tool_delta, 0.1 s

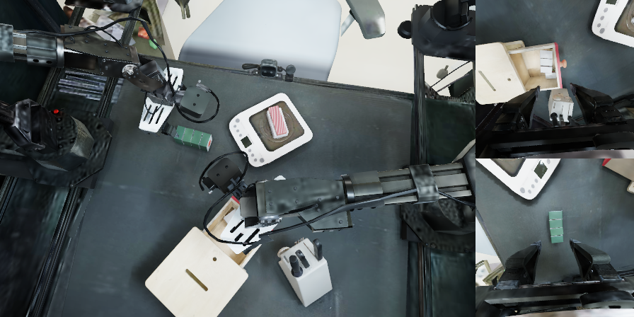R -135 648 290, 25 97 -9, -33 0 -95, 60. L 43 609 49, 1 100 -3, 70 1 71, 64. Camera 745, 0 96 30, 100 0 0

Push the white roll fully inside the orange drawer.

R500500500 L502490498499502500501
